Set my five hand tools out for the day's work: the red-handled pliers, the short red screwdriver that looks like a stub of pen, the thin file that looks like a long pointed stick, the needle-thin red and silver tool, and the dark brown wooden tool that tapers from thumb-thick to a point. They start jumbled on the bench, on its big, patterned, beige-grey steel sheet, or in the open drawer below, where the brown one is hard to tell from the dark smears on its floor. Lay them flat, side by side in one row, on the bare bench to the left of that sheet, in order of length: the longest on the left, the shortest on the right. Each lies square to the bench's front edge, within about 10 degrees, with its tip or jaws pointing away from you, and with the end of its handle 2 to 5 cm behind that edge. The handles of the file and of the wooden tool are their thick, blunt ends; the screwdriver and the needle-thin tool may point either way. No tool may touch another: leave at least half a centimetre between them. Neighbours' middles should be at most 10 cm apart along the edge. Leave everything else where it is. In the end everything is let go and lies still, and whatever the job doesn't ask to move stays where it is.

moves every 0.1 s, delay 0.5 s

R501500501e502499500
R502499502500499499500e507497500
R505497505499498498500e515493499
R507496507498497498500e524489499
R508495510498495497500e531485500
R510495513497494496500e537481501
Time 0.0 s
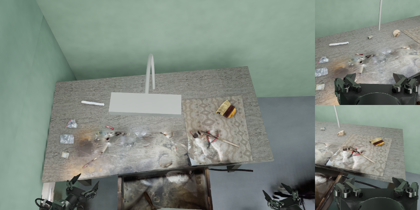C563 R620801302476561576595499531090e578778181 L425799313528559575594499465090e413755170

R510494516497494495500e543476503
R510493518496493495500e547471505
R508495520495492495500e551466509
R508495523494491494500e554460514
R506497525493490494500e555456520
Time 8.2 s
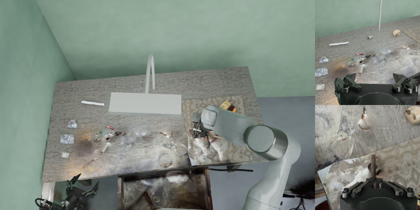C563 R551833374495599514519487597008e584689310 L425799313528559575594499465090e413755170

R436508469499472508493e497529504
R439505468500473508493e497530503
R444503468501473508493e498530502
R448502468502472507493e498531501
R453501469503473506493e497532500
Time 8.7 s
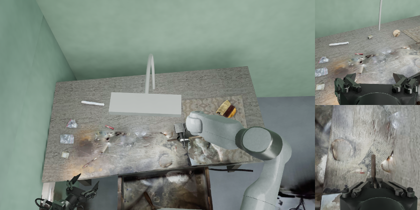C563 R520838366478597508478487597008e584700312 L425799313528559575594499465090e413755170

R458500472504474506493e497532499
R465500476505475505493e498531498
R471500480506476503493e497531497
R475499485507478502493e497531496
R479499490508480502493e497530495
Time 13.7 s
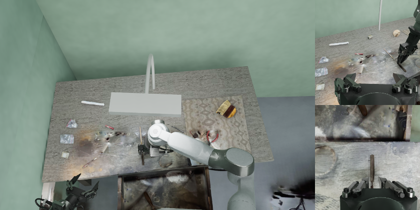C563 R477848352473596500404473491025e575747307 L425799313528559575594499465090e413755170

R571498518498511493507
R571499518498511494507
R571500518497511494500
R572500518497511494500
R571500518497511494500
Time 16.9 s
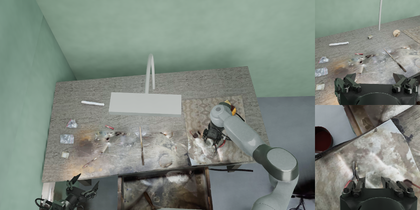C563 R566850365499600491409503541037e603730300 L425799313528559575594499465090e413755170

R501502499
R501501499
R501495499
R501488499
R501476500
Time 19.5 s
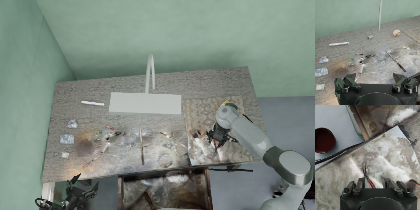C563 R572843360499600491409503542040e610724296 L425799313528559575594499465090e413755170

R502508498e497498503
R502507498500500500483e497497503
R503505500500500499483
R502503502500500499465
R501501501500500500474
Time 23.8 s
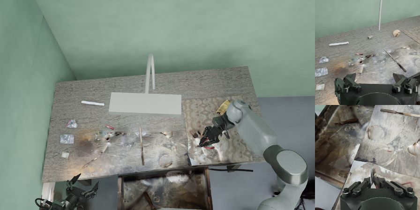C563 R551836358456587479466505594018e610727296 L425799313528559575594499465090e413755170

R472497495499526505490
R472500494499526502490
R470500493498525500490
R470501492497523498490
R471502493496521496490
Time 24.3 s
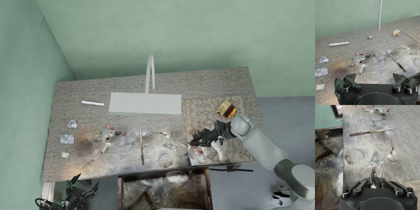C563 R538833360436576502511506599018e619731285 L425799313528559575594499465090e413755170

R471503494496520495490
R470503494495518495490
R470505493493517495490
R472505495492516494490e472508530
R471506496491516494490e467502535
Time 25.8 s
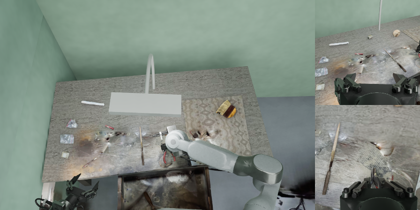C563 R509844359489597520597506523018e593744301 L425799313528559575594499465090e413755170

R498504499500499500515
R499502497500499500515e498491504
R499500498500499500513e499490505
hold
R498498500
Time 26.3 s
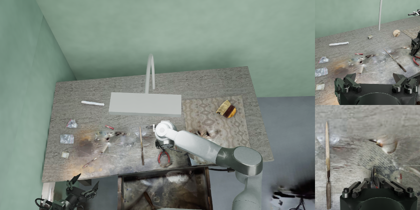C563 R505851360496600509600503508018e579744308 L425799313528559575594499465090e413755170

R498500499
R498500499
hold
hold
hold
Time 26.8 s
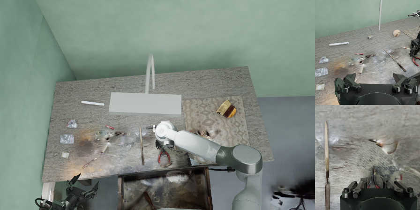C563 R506851360496600509600503508031e579742309 L425799313528559575594499465090e412755170

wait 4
R500489500 L495508504498503501494
R501477499 L490515508496506502494
R520469494 L480528514492511504483
R539468487 L474538519489515505486e426484550
R558475481 L466545523488517507476e421475563
R563481478e559475475 L465549522488518508483
R567486476e558475470 L464550523488518508475
R568488476 L463550523488518509483
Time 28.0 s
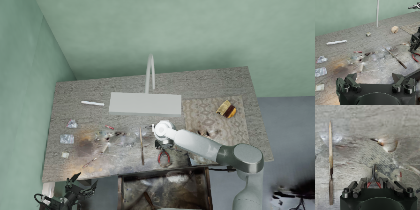C563 R505846358496600508599503509031e582739308 L423803315532563571591500459083e404754176

R568490475 L463546522490517510477e463466578
R567491474 L466542519491515510485e476473571
R567492473e545475453 L473532512493510508486
R567491474e541473451 L480522509496507506493
R564490476 L492511506498504502500
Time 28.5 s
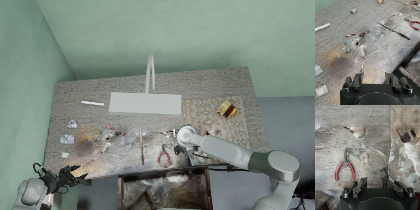C563 R531836348496600508599504510031e606729298 L409824327542579545573500431050e373745208

R559490478 L498503503
R544492482
R533494487e513482474
R516496494e505486489
R508497499
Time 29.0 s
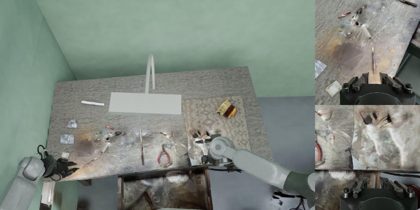C563 R561832334496600508599503510031e627719277 L397840334539588527557500418027e364738234

R500498501
hold
hold
hold
L506504504500499500500
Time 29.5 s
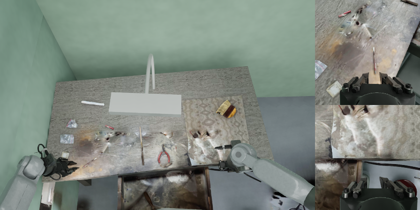C563 R577829328496600508600503509031e635713262 L397840335539588526556500417027e365739235

L513508509
L523514514501498500500
L527516518
L521511513
L512510509500499500500
L506514507
L506515504
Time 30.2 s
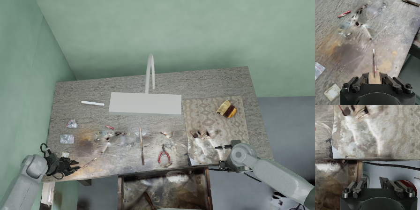C563 R577829328496600509600503509031e635713262 L400843337538588527557500418027e366743236

L502512502
L499508502501499500486
L500507501500499500486
L500504500500499500477
L501501501500500500484
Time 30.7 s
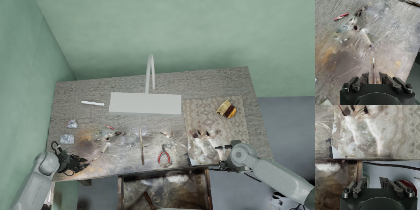C563 R577829328496600509600503509031e635713262 L408850341538588527559500419027e371752240

L501500501500500500493
hold
hold
hold
L500494500
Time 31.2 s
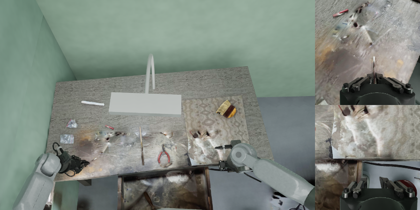C563 R577829328496600509600503509031e635713262 L408853342538588528560500420006e372754240

L500487500
L500475501
L501468501
L501478502
L502491501
L502499499
L502499499
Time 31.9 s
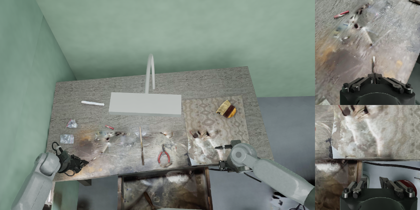C563 R577829328496600509600503509031e635713262 L408850342538588528560499420004e371753240

hold
hold
hold
hold
hold
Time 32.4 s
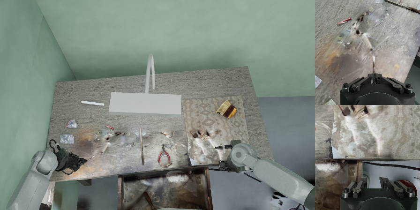C563 R577829328496600509600503509031e635713262 L408843342538588528560500420004e369749239

hold
L513499502500497500496
L526497504500494500496
L548495504499491498496
L558494506499489498496
L557494506500490497496
L543497502499493500496
L539500500498494500496
L540499501499493500496
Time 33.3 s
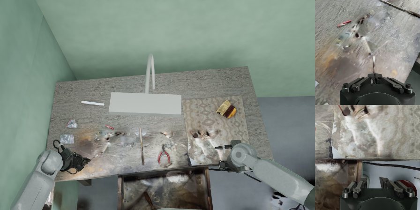C563 R577829328496600509600503509031e635713262 L414843343535589530565499424004e370750240

L547498503499491499496
L558498504499490498496
L566498505499489498496
L569498506499487497496
L571499506499487497496
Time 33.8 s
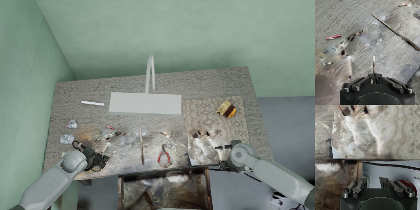C563 R577829328496600509600503509031e635713262 L438840345532588535579496438004e368743253

L571499506500486497496e543539532
L571501507500486496496e548534534
L568503507499486497496
L567506507499485498496
L567508507500485498496
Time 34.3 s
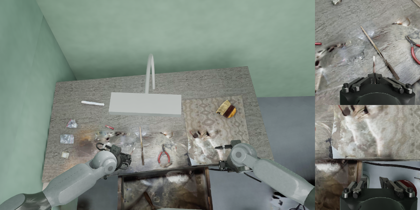C563 R577829328496600509600503509031e635713262 L467840348525588540591493458004e378753269

L562513506500486497496
L556518506499487498496e562522510
L533523504499491499496
L516523502500494500496
L501521501500497501496
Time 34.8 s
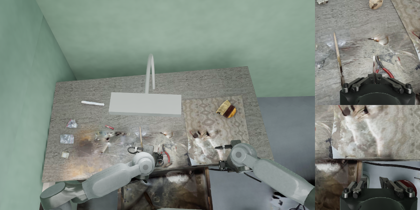C563 R577829328496600509600503509031e635713262 L502841351518587546598488484004e405772282

L503514499
L499506501500500501518
L500500500500500500518
L501498500500500500515
L501498500500500500505e499497504
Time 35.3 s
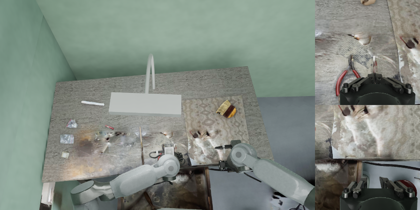C563 R577829328496600509600503509031e635713262 L521849353513587548599485501004e427781285

hold
hold
hold
hold
L500492500500502500500
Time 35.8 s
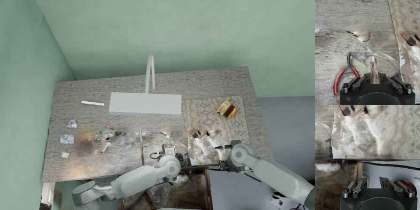C563 R577829328496600509600503509031e635713262 L521851352513587548599485501021e428781284

L500483500500504500500
L496479497500513501500
L492480492499521501500
L486485487499525501500
L486487484500527501500
L483492482500528502506e460461515
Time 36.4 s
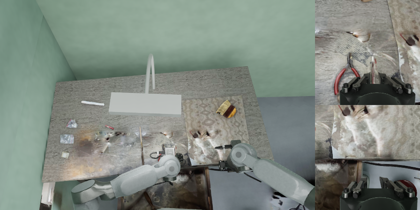C563 R577829328496600509600503509031e635713262 L521849352514587547599485499021e425779286

L482493482500527502506e464457518
L480496483500527503506
L481498481500528503500
L480500482501528503500e482439526
L478501483501527504500
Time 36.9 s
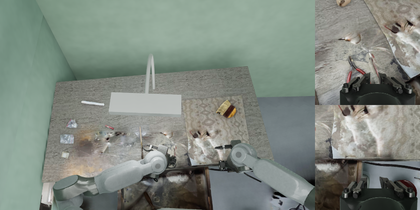C563 R577829328496600509600503509031e635713262 L516842346529588537591487460022e411769290

L478503482501527504500
L479504482501527503500
L479505482501527503506e499463513
L478506483501527503506e504462515
L478507484502527503506
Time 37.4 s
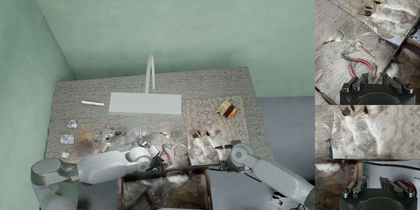C563 R577829328496600509600503509031e635713262 L507840336540589519561489421028e397744300

L479509484502526503500
L480511483501527503500
L481511484502527502500
L480513486502527502505
L481514485502527502505
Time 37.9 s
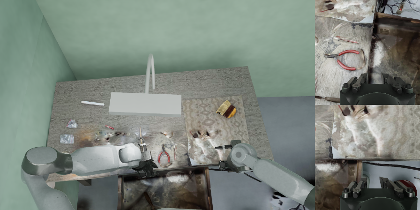C563 R577829328496600509600503509031e635713262 L497842327542591500516493402033e396727306

L483516487502527502505
L483518487502527502500
L484520489502527501500
L485521490502526501500e514508507
L488523492502525501500e514512506
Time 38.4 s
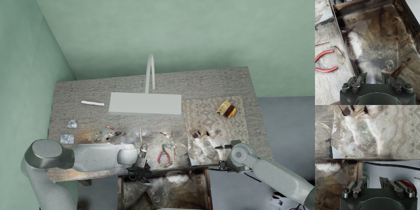C563 R577829328496600509600503509031e635713262 L488847318535592484467496406038e401719310

L492523493502523500500
L495518497502518500505
L496513498501513501505
L498507500501506501500
L499503501
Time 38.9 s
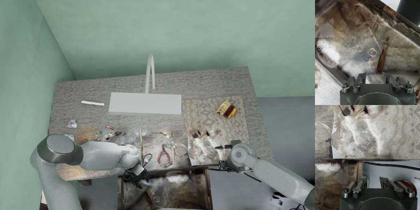C563 R577829328496600509600503509031e635713262 L481856312523593473426499432041e409719315

L498502501
hold
hold
hold
hold
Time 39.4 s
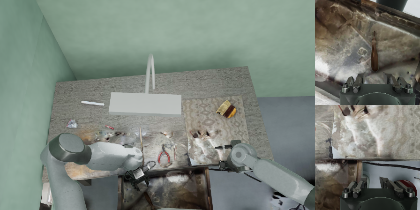C563 R577829328496600509600503509031e635713262 L479863310517594470413500451045e415723317

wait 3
L505503492
L509507484
L515512473
L516515469
L513512474
L507515486e502518496
L503521496e502521495
L501519499
L501514501
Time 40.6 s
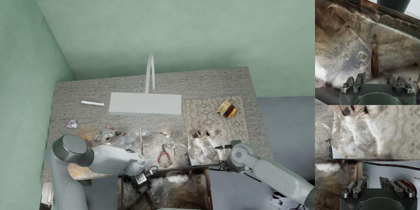C563 R577829328496600509600503509031e635713262 L482867304516594471413500451045e417726317

L502507502500499499483
L501503501500499499483
L501500500500500500460
L501500500500500500468
L501500500500500500480
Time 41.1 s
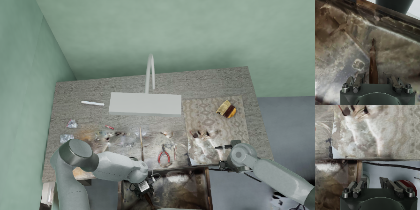C563 R577829328496600509600503509031e635713262 L484875299516594470413500451045e419734316

L501500500500500500481
L501500500500500500481
hold
L501494500
L501488500
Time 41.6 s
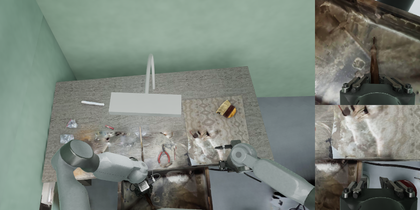C563 R577829328496600509600503509031e635713262 L484877299517594471413500451019e419735316

L501476500
L501469500
L502462499
L502459498
L502473498e485488496
L502489498e491499496
L501499497
L501499498
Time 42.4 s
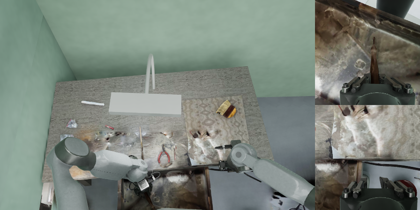C563 R577829328496600509600503509031e635713262 L484868299516594471413500451019e416730316

hold
hold
hold
L501495501499495500490
L501491503499489500490
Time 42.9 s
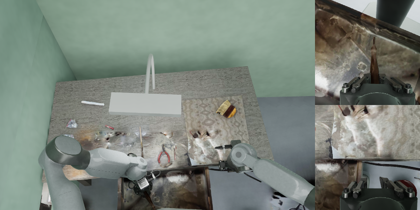C563 R577829328496600509600503509031e635713262 L485860299517594471413500451019e411725315

L501486508500481499490
L502483510501475499490
L502483512500473500490
L504483513500473499490e471507479
L504485516500473499490e472510478
L504486514500472499490
L505487516500473499490
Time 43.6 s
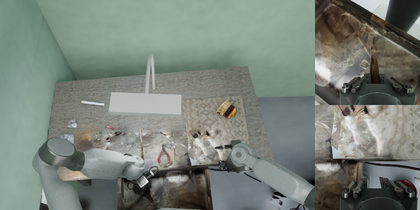C563 R577829328496600509600503509031e635713262 L485856301522594475425500434019e406725312

L504488516500473499490
L503490519500473499490
L504490518500473499490
L503492518500474499490e500494501
L504493517500475499490e506484511
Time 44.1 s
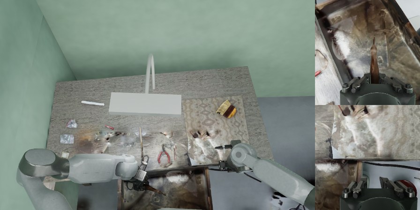C563 R577829328496600509600503509031e635713262 L486849309532594489467500406019e393727303

L500494520501475501490
L501495520500474501490
L503496519500474500490e504506502
L503496521500474500490e506508503
L502497521500473500490
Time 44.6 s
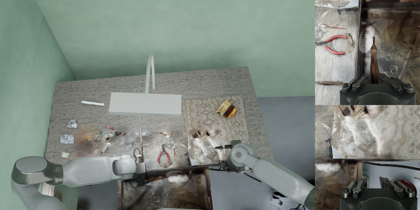C563 R577829328496600509600503509031e635713262 L488844319535594505516499401019e388730298

L502498523501472500490
L503500521501473500490
L503501521500473500490e516506511
L502502522500473500490e518506512
L500503524501473501490
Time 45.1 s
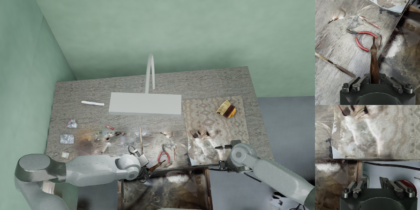C563 R577829328496600509600503509031e635713262 L488842329527594520560500420019e391731301

L501507521500472500490
L501509520500472500490
L500512517500474500490
L500514513500476500490
L499515507500484500490e513519498
